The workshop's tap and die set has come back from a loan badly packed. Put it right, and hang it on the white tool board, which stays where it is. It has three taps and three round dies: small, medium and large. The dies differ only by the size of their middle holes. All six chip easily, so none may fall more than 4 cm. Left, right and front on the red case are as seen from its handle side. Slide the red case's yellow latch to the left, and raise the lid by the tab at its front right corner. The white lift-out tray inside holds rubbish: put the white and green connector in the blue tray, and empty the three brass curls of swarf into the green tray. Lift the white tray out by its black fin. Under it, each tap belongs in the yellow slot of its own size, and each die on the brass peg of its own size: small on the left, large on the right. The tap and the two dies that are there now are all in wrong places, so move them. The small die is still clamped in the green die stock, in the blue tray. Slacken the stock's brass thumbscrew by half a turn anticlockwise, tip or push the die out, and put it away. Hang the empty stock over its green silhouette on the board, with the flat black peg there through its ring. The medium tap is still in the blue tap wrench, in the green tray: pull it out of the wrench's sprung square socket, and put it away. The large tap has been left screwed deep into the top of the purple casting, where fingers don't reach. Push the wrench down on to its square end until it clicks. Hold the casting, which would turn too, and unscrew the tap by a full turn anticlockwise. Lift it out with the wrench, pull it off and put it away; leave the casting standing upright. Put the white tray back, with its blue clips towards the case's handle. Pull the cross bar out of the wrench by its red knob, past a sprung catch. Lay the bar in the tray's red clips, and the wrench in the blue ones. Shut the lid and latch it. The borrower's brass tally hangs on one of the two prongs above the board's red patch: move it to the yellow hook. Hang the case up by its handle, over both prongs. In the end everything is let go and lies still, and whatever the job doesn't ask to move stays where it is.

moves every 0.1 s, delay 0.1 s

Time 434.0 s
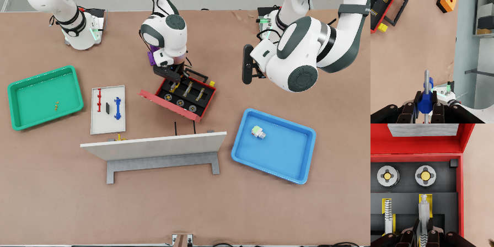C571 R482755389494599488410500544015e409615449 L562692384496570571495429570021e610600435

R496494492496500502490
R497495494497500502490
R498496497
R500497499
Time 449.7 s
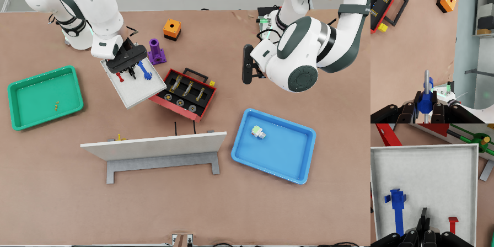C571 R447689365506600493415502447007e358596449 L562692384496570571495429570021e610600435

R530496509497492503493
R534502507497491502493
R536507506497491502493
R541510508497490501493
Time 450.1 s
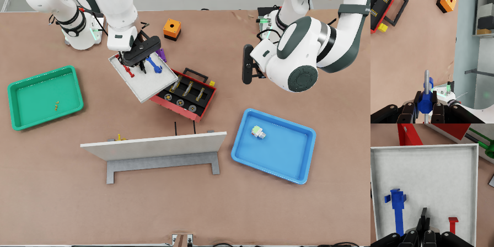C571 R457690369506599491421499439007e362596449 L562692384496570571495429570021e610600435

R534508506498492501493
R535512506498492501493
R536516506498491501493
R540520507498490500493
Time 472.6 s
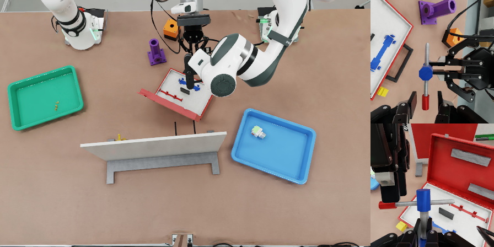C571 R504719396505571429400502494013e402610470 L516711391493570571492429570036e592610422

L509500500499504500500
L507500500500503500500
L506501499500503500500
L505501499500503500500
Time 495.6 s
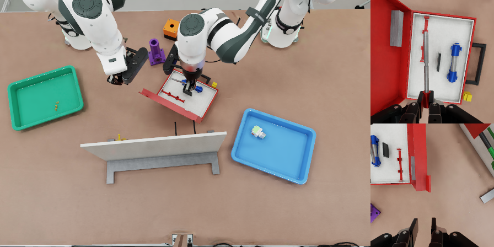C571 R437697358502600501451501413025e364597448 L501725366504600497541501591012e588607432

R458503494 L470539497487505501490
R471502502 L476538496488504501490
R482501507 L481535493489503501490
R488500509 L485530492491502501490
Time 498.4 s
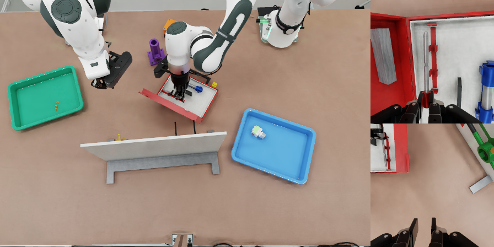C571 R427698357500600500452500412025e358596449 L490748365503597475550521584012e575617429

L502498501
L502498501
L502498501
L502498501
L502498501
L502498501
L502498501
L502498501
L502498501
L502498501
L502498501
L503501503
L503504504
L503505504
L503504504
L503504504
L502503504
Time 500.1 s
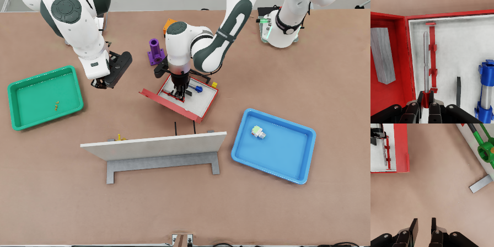C571 R426698357500600500452500412025e358596449 L491749366503597475550520584012e575617429

L502503503
L502503503
L501503503
L500502502
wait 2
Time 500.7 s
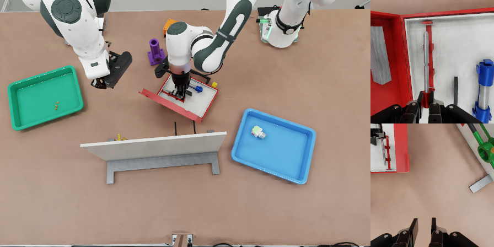C571 R426698357500600500452500412025e358596449 L492750366504597475550520584012e575617429

hold
hold
hold
hold
L499502499
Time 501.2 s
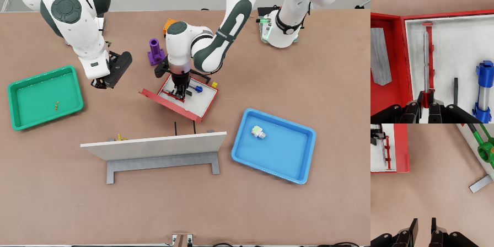C571 R426698357500600500452500412025e358596449 L491750367503597475550520584012e575617429

L499504499
L498506499
L498508499
L496509499
L494509500
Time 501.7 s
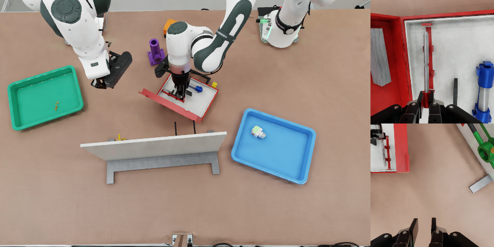C571 R426698357500600500452500412025e358596449 L491750367503597475550520584012e575617429

L492510501
L490511501501500501490
L490512501
L490513500502500502490
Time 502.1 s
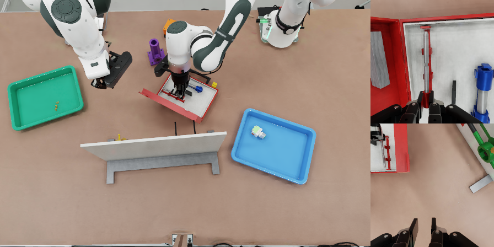C571 R426698357500600500452500412025e358596449 L490750368503597475550521584012e574617429

L492514499503500504490
L493515499504500506490
L496516498505499507490
L498517499506499507490
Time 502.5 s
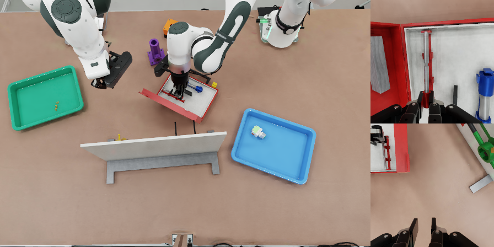C571 R427698357500600500452500412025e358596449 L489752368498597475550523584012e575617428

L498516500507500507490
L497516501507500507490
L496513501506501505490
L495511501505501503490
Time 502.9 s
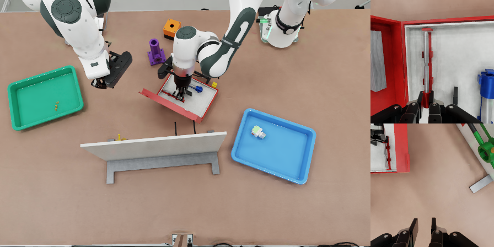C571 R427698357500600500452500412025e358596449 L490754367492597478547523585012e576617426

L494509501504501502490
L493508501504501502490
L494508501503501501490
L495508500503501501490
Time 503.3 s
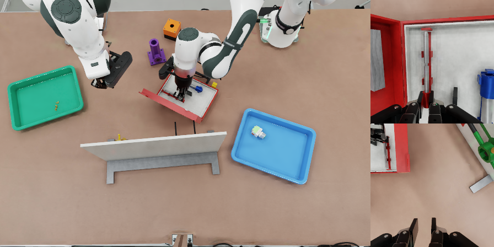C571 R427698357500600500452500412025e358596449 L490754368491598480547522585012e576618425

L495508499
L495506498
L496504498
L496504498
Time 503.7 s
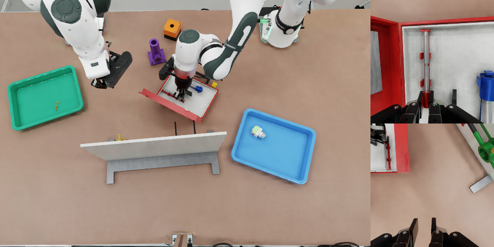C571 R427698357500600500452500412025e358596449 L489756368490598482548521585012e576618424

L497503499
L498501500
hold
hold
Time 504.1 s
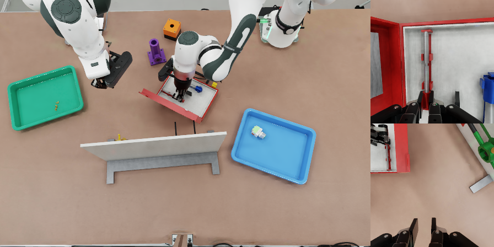C571 R427698357500600500452500412025e358596449 L489756367490598482548521585012e576619424

hold
R510500498499501501511 L500500501500500500514
R520500496498501501511 L501500501500500500512
R534501493496501502511 L501500501500500500512
R544502490495502503500 L502501501
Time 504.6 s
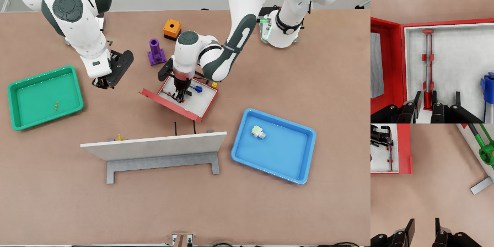C571 R430697357500600499453499412036e360596449 L488756367490598482548521585024e576619424

R542504489495502503500 L502501501
R544507487495502504500 L502493501
R546508485494503504500 L502485501
R540507485495503503500 L502482501
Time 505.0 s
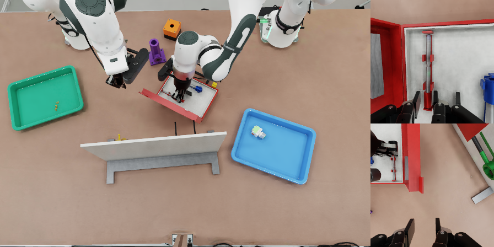C571 R442697357497600496454495411036e368597447 L488756368490598482548521585024e576619424

R535512486493503503500 L503470500
R529517487492503503500 L505459498
R519515488493503503500 L515452501501493499520
R510510490495503503500 L524449504502486500520
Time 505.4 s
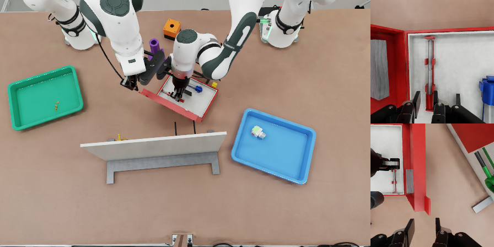C571 R452700356496600492453491412036e375599444 L487751368489598483546520586024e577617425

R503504489495502502500 L535456509503480500520
R500500489495502502500 L543466514504476501506
R499499490496502502500 L551476518504474501500
R498500490496502502500 L556482520504473501500
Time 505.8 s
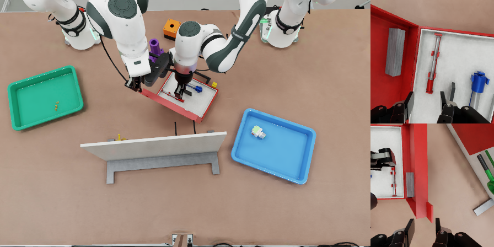C571 R453701355494599491453489412036e377600444 L494743370491599487525515596044e583611430

R499501492496502501500 L560485521504472501500
R499502494497501501500 L561485521503472501500
R499503496 L562486520503472501500
R499503499 L561487520502472502500
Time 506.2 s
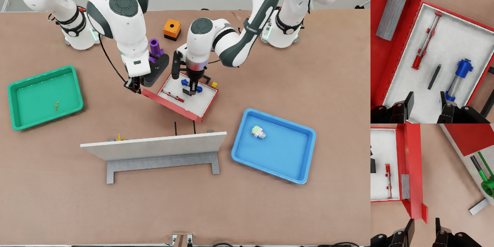C571 R453701353493599488452486413036e377600444 L506743375495599490502510600044e589606434

L547487515501479502500
L546488515500479502500
L547489516500477502500
L538490513500482502500
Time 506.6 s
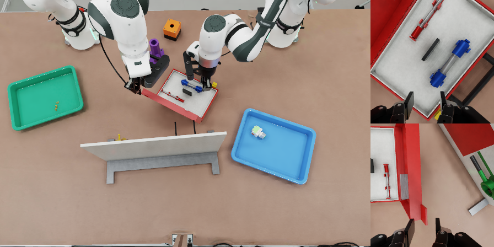C571 R453702353493599488452486413036e378600443 L518743379497600493481506598044e594603438

L541491514500480502500
L544491515500478502500
L547492516500474502500
L547492516500474502500
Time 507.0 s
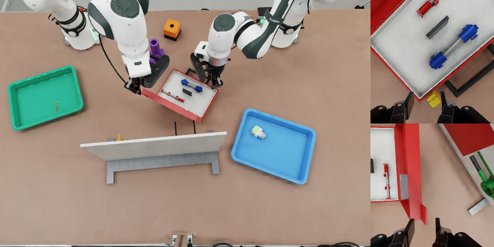C571 R453702353493599488452486413036e378600443 L528745383498600495462504592044e598601441

L538491512500480502500
L533490511499481502500
L528491509499482502500
L526491509499482502500
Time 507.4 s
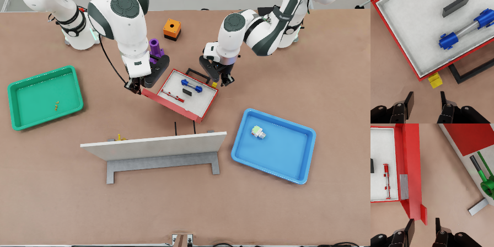C571 R453702353493599488452486413036e378600443 L536746386499600498445502583044e602599444

L521491507499486502500
L519491506499486502500
L518490505498486501500
L518491505498485501500
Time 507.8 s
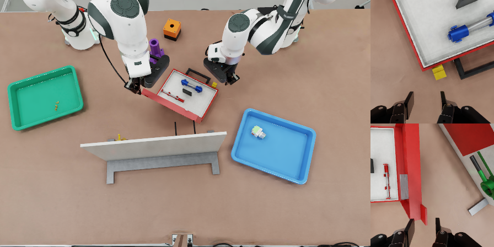C571 R453702353493599488452486413036e378600443 L540746387500600499435500576044e603598445

L518491505499485501500
L518491505499481501500
L518491505500477500500
L515490505500477500500
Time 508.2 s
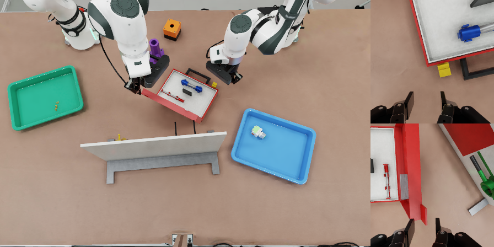C571 R453702353493599488452486413036e378600443 L542747388500600500423500564044e603598445

L513489504500479500500
L512489504500485500500
L511489504499490500500
L511489504499494500500
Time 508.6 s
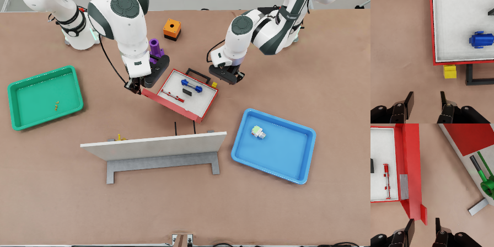C571 R453702353493599488452486413036e378600443 L543748388500600501414499552044e603598445

L510488504499496500500
L510488504499497499500
L511488504499497499500
L509489503
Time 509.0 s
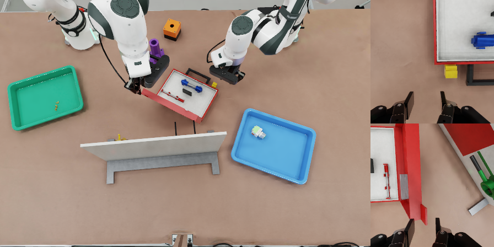C571 R453702353493599488452486413036e378600444 L543747389501600502413500550044e604598445

L507490501
L505492500
L503496499
L501499498
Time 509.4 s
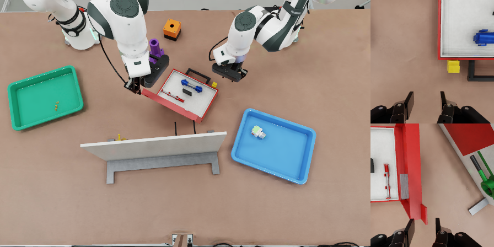C571 R452702353493599488452486413036e378600444 L545744390500600501412500548044e607597448

L500502498
L499503498
L498503498
L498503498
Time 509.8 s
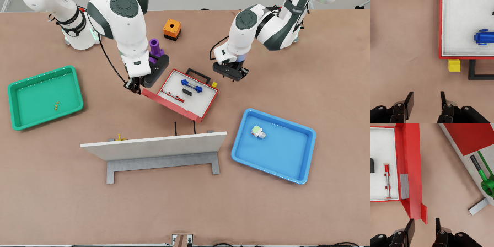C571 R452702353493599488452486413036e377600444 L546744389501600500413500548044e607597449

L498503498
L498503498
L498503498
L498503498
L498503498
L498503499
L498503498
L497502498
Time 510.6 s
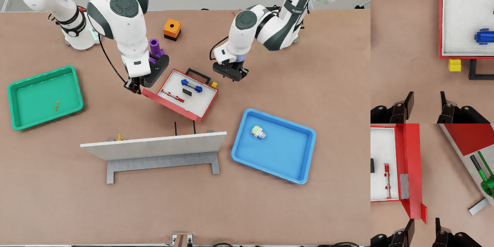C571 R452702353493599488452486413036e377600444 L546744390501600501413501549044e607597448

L497501498
L498500498
hold
hold
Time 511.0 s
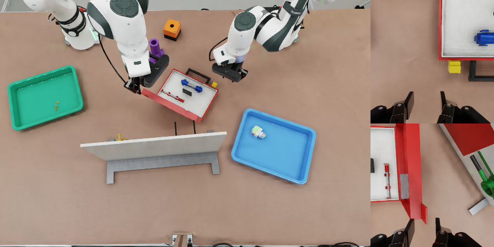C571 R452702353493599488452486413036e377600444 L545745389501600501413501549044e606597448

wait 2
R500508498
R499515497
R499516497
R498519496
R499519495
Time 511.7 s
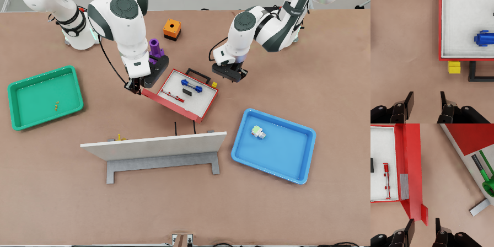C571 R452704353494599488452486413036e377600444 L545745389501600501413501549044e606597448

R500518494
R501515493
R501515492
R501515492
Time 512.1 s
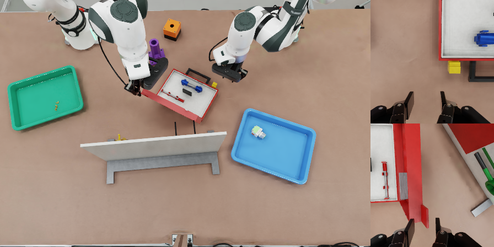C571 R451707353494599487452486413036e378600443 L545745389501600501413501549044e606597448

R501516492
R501517492
R501516493
R502513493
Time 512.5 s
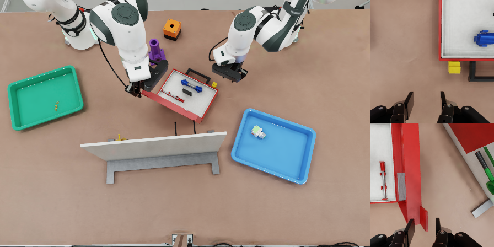C571 R451710353494599487452485413036e379600443 L545745389501600501413501549044e606597448

R502510493
R502508493
R502507493
R502507494
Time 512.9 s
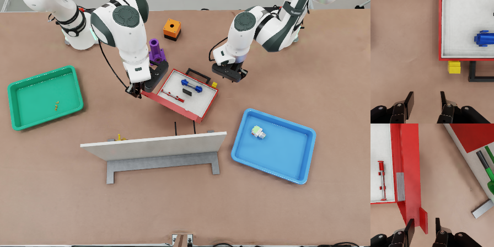C571 R451711353493599487452485413036e380601443 L545745389501600501413501549044e606597448

R502506494
R503504495
R504502496
R504499497
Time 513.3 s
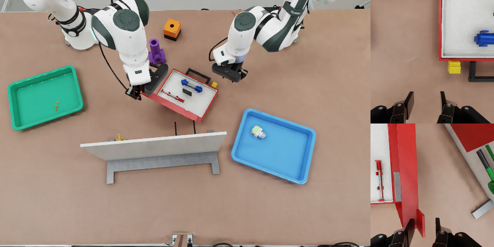C571 R451713352493599487452486413036e381601442 L545745389501600501413501549044e606597448

R503498499
R502498501
R500498502
R499499503
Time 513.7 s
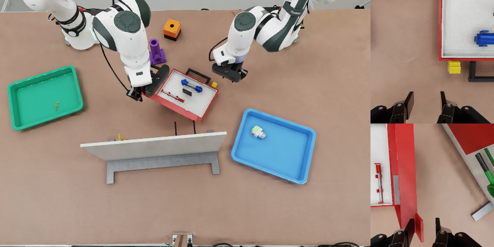C571 R452713351494599487452486413036e382602441 L545745389501600501413501549044e606597448

R499500503
R499500503
R499499503
R499499503
R500499502
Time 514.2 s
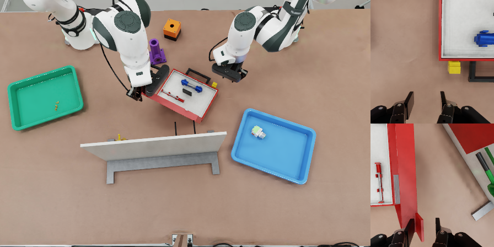C571 R452713351493599488452486413036e382602441 L545745389501600501413500549044e606597448

hold
hold
hold
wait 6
R504494510498500501484
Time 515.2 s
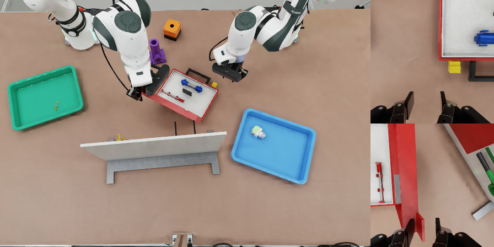C571 R452713351493599488452486413036e382602442 L545745389501600501413500549044e607597448

R509490519496500502484
R514487528494500504484
R515485533491501505500
R516487537490501505500
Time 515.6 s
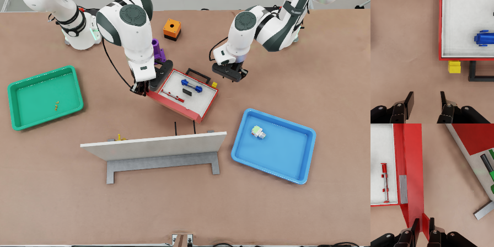C571 R456710356491598485453482414020e381601443 L545745389501600501413500549044e607597448

R516491538490500505500
R514495539490500505500
R513499538490500505500
R512502537490500504500
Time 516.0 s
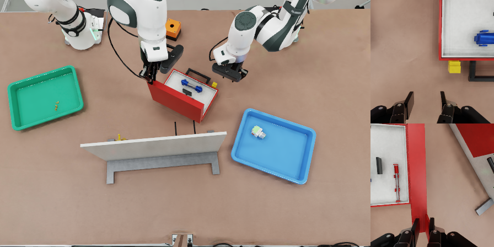C571 R463707368486596477454473415020e380600447 L545745389501600501413500549044e607597448

R512505536490500504500
R511508535490500505500
R511510534489500505500
R512512532489500505500
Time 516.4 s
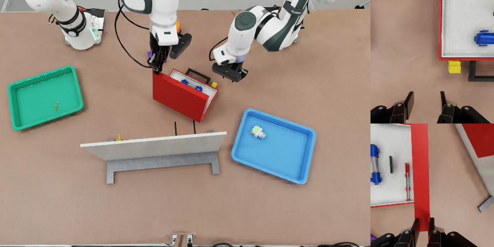C571 R468708379482594470455465418020e381600450 L545745389501600501413500549044e607597448

R513515531489500505500
R514520528489500505500
R516524526489500505500
R516529523488500505500
